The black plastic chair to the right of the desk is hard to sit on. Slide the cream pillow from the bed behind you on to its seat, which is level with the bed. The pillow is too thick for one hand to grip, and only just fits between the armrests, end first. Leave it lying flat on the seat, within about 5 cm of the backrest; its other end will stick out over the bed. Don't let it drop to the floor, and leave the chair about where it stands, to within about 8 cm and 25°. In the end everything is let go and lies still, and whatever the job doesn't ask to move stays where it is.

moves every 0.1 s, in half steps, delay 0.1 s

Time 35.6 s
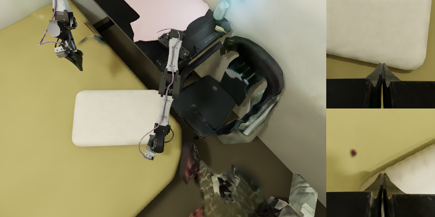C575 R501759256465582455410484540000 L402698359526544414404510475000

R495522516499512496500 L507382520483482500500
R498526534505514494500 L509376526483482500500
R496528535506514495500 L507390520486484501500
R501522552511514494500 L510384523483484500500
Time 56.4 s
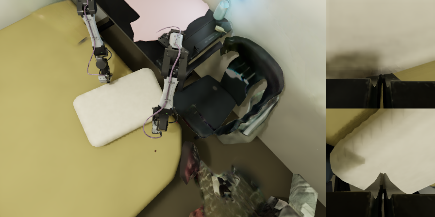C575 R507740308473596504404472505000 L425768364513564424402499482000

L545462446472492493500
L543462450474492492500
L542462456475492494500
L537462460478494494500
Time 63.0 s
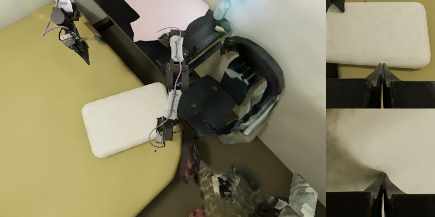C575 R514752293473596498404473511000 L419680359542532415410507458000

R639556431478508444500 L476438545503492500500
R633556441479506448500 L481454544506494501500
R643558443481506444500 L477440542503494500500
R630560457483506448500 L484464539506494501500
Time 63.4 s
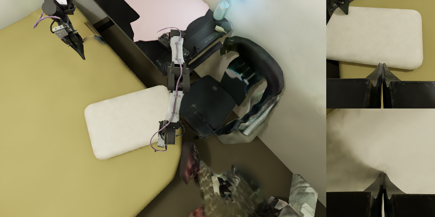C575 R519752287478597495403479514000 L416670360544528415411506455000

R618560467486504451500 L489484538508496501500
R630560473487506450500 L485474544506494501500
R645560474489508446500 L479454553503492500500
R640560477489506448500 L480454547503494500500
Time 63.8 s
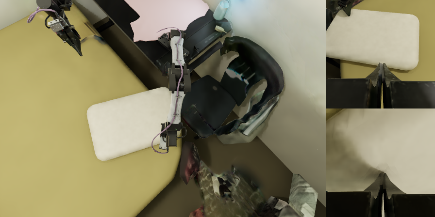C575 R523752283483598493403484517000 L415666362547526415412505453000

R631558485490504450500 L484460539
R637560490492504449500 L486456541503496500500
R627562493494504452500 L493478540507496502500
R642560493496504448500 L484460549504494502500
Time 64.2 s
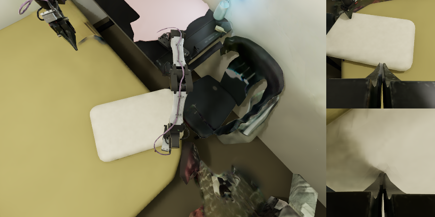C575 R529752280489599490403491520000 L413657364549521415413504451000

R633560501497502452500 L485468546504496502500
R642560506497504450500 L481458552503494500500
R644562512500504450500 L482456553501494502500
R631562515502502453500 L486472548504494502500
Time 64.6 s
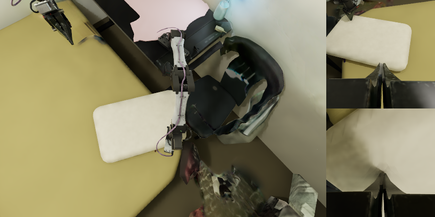C575 R535752277495599488403498523000 L411650367551518416414501449000

R630562517502502453500 L489474546506496501500
R628562524504502455500 L494492539508496501500
R627564530506502455500 L495506536511498502500
R626564531508502457500 L495512534513500500500
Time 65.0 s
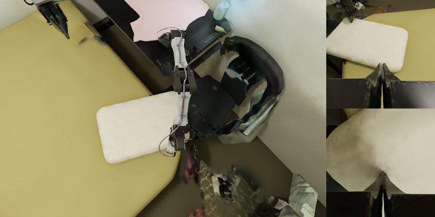C575 R542752275502599486403505526000 L410644369553514416415499447000

R621564535508500461500 L494514532514500502500
R613564538510498463500 L493512530513500500500
R607564540511498464500 L493510530513500500500
R601566542512498466500 L494506525510502500500
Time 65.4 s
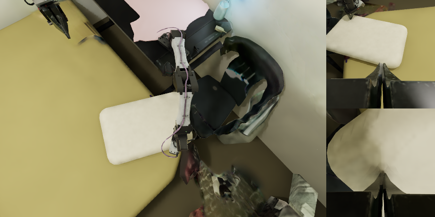C575 R548752273507598484405512527000 L410645370553516417416500446000

R598566544512498466500 L496506515508502501500
R598564547512498469500 L499508508
R590564550513496470500 L500512503
R584566549512496473500 L500510500
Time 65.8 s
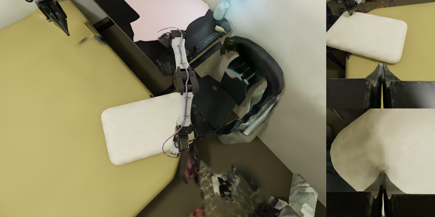C575 R551752273512598483406516529000 L409645373553519417416502446000

R578566551514494475500 L500504497
R573566551513494478500
R571566552513494478500
R571564552513494478500
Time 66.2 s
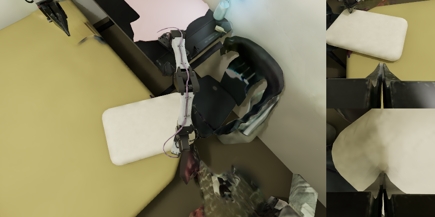C575 R553752272513598483406518529000 L409645373553520418416502446000

R571564552513494478500
R571566552513494478500
R540542530508496487500
R512520509502498496500
R509484506502500499500
R504448502
R487422512503496498500
R470400517505494496500
R448406521508490494500
R430416513507488492500
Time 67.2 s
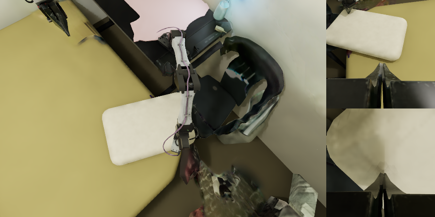C575 R551748277513598488405516528000 L409645373553520417415502447000

R426434515506486491500
R430460530509484488500
R442476536510482487500
R462476526509482486500
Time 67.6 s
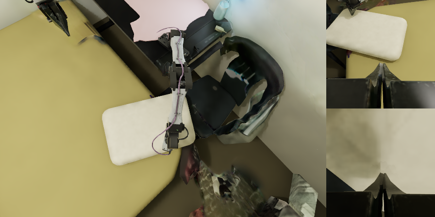C575 R536745280512599493405514527000 L409645373552520417415502447000

R472498519506484485500
R479526518506486485500
R488538514505488486500
R498554524509490488500
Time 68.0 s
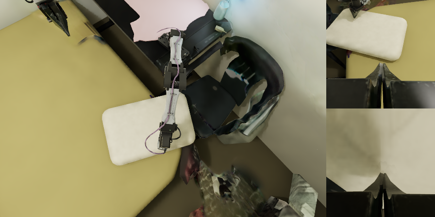C575 R529747283513599496403514522000 L409645373552520417415502447000

R504558529510492490500
R514550522507494490500
R518562531509496488500
R542558543514496482500
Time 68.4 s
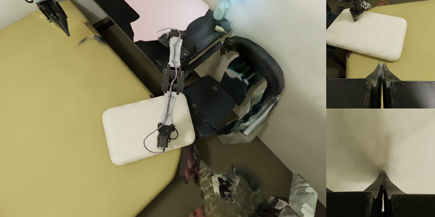C575 R528752285514599499403514520000 L409645373552520417415502447000

R563554558518496474500
R582550566522498476500
R598548571523502478500
R618548584529506478500
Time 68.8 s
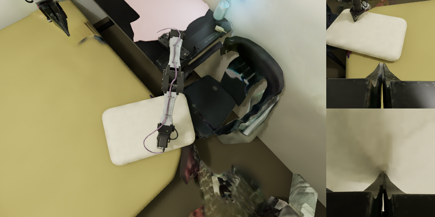C575 R528752285515599500403514520000 L409645373552520417415502447000

R614546582529504478500
R621544589531506482500
R622542603536510485500
R604542599534510485500
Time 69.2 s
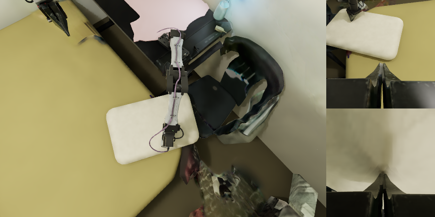C575 R536752288515599503404514523000 L409645373552520417415502447000

R602540603535510486500
R585540594532508489500
R579538599531510492500
R578536601531508494500
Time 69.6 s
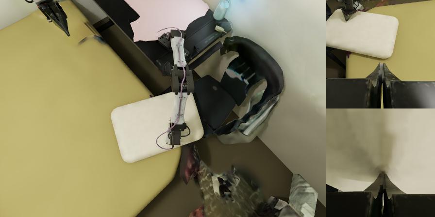C575 R544752293515599508404513527000 L409645373552520417415502447000

R575536604531508494500
R564536592529506496500
R553534585525506496500
R545534581523506498500
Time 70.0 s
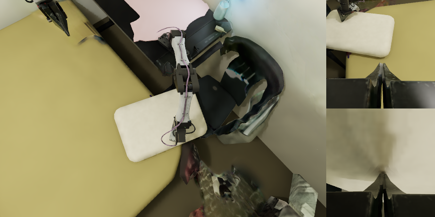C575 R550752298514598513405510529000 L409645373552520417415502447000

R544534579522506499500
R544534579522504499500
R540532577520504500500
R538532574520504500500
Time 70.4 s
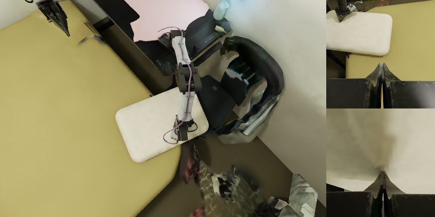C575 R553752302514598515406509532000 L409645373552520417415502447000

R534530569518504501500
R531530564518502501500
R528530564519502498500
R525530561519500498500
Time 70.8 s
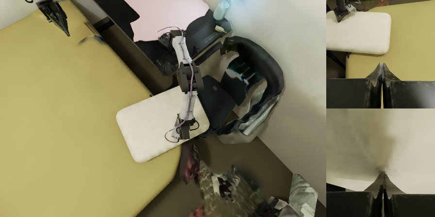C575 R555753303513598515406507533000 L409645373552520417415502447000

R523530560518500497500
R523530560518500497500
R521530562518500497500
R521528559518500497500
R521528559518500497500
R512510529509500498500
R500492500500500500500
R488462497499498498500
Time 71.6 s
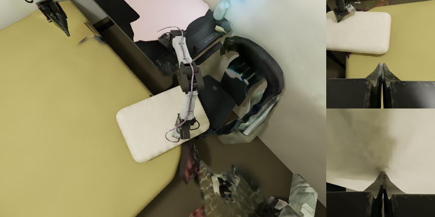C575 R556753304512598515406507534000 L409645373552520417415502447000

R475432494498496497500
R453434480495492494500
R434440462491490492500
R430446450489490488500
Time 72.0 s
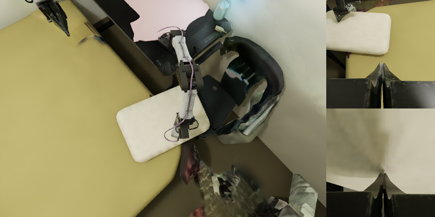C575 R552750304513598515406507532000 L409645373552520417415502447000

R431460441486488488500
R439476441486484485500
R456488455489484486500
R469522486499486488500
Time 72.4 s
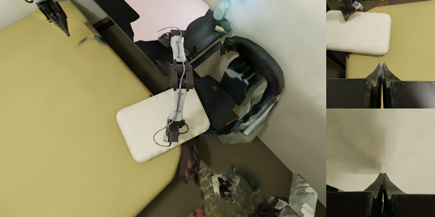C575 R539747294514599506405512528000 L409645373552520417415502447000

R482550516507488490500
R496566528510490493500
R499566528508492494500
R516556535510494490500
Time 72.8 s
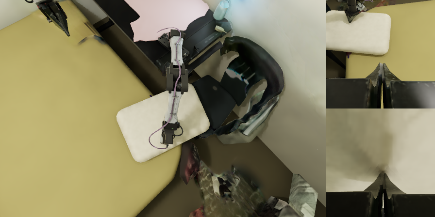C575 R535752293515599506404513524000 L409645373552520417415502447000

R532560546515494486500
R551554559518496481500
R567550567522500479500
R587546570522504479500
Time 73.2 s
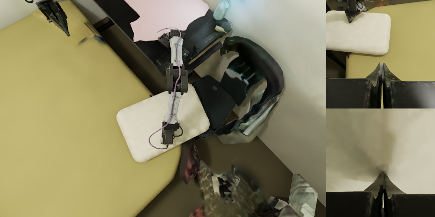C575 R535752293515599507404513524000 L409645373552520417415502447000

R609544576523506480500
R629540579525510484500
R618538571522508483500
R617536567521510484500
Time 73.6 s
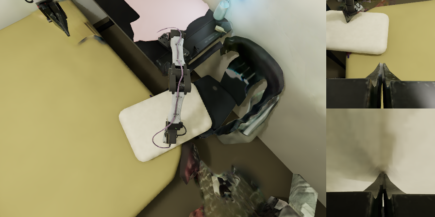C575 R543753296515598510404512526000 L409645373552520417415502447000

R610536567520512490500
R610534567518516494500
R616536568516516498500
R615536567514516502500
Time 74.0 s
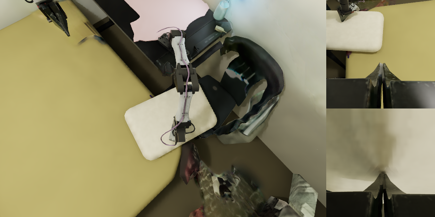C575 R552752299514598513405510530000 L409645373552520417415502447000

R607540560511516504500
R595538554508516507500
R588538547504518509500
R584538545501518512500
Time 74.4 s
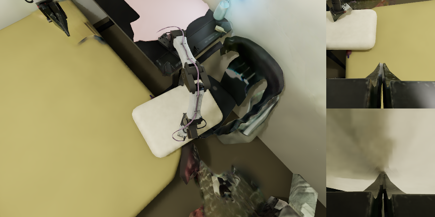C575 R565753306511598516406505535000 L409645373552520417415502447000

R585538544498516511500
R588538544497516510500
R592538546496512505500
R593540548497510502500
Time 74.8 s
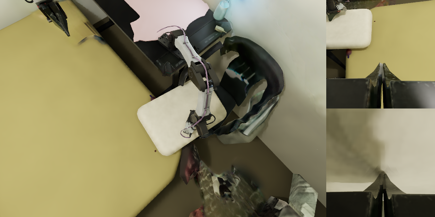C575 R576754311502599516408496539000 L409645373552520417415502447000

R594542549497508500500
R594544552498508497500
R595546557499508496500
R595548561499508496500
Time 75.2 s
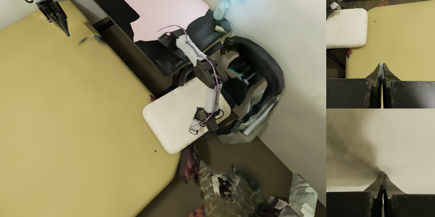C575 R585754314499599514408493540000 L409645373552520417415502447000

R593550565501506494500
R594552569501506494500
R593554571501506494500
R592554573502506493500
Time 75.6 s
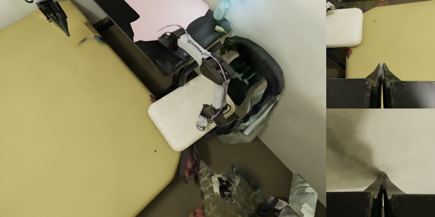C575 R596755320497599512409492540000 L409645373552520417415502447000

R592554576502506493500
R590556577502506493500
R569556566504506492500
R561556565504506492500
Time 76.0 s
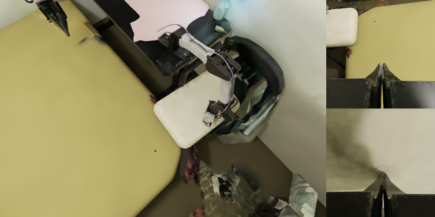C575 R606755326496600509409493540000 L409645373552520417415502447000

R553556565507506492500
R553556565507504492500
R548556561507504492500
R547556562507502492500
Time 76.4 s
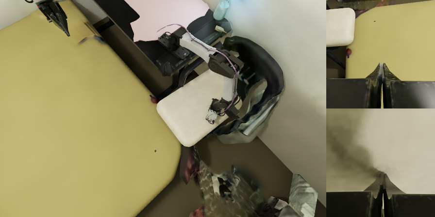C575 R612755329496600507409494541000 L409645373552520417415502447000

R541556562508502494500
R538556561508502494500
R539558563510502493500
R542558563510502493500
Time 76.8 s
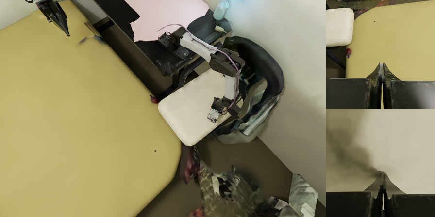C575 R614755330496600506409493542000 L409645373552520417415502447000

R542558566510502493500
R543558568510500490500
R540558567510500490500
R538558564510500490500
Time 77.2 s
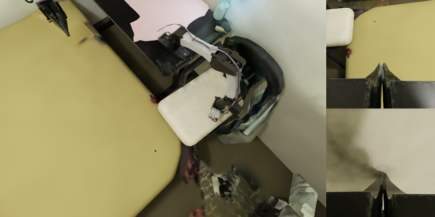C575 R616755331495600505410493542000 L409645373552520417415502447000

R535558564512500489500
R533558560512500489500
R530558560513500490500
R529558558513500490500
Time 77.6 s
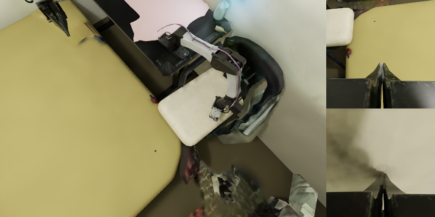C575 R617755332495600505410493543000 L409645373552520417415502447000

R529558558513500490500
R529556558512498489500
R529556558513498490500
R519536538508500494540 L498500501500500500540
R509516518503500498540 L500500500500500500540
R500502500500500500540 L501500502500500500540
R509478488496500495540 L501500502500500500540
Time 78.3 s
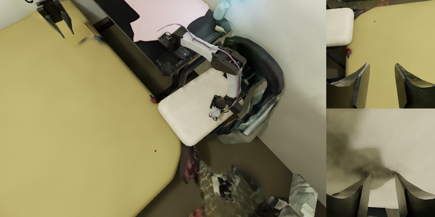C575 R616755333493599508410490542040 L409645373552520417415502447041

R510448487495500494540 L498500501500500500540
R518424481491500492528 L498500501500500500526
R522404469489500488510 L501500502500500500508
R517382460490502487500
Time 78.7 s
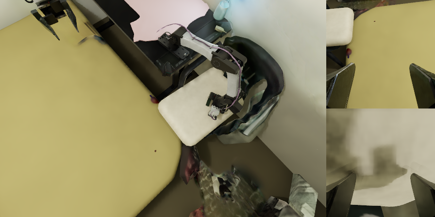C575 R613751335491599509410488542087 L409645373552520417415502447086

R512370456492500489500
R498368464495500494500
R479372476
R466378488
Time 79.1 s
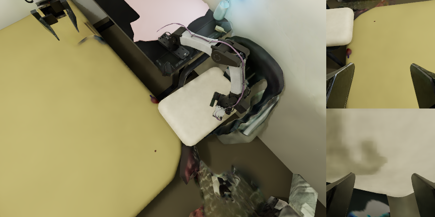C575 R616736328497600503410496543087 L409645373552520417415502447086

R462378496
R459378498
R461382502
R470404503
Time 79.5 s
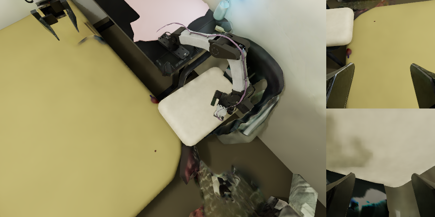C575 R611722326496600503410495543087 L409645373552520417415502447086

R470414507
R471424512
R470426513
R475426506
